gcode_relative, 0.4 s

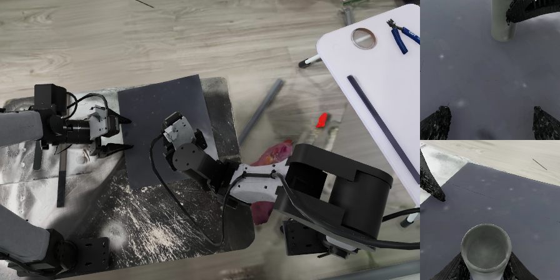R 276 61 39, 74 51 -45, 56 -83 -2, 27. L 284 171 14, 7 -85 -53, -100 -9 0, 67. Camera 55 2 727, 27 -6 -96, -7 -100 4

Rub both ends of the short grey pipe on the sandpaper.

T1 G91 G1 X-0.7 Y-29.3 Z-2.2 A-0.4 B1.0 C-0.9 S0.0
T2 G91 G1 X0.0 Y0.0 Z0.0 A0.0 B0.0 C0.0 S67.3
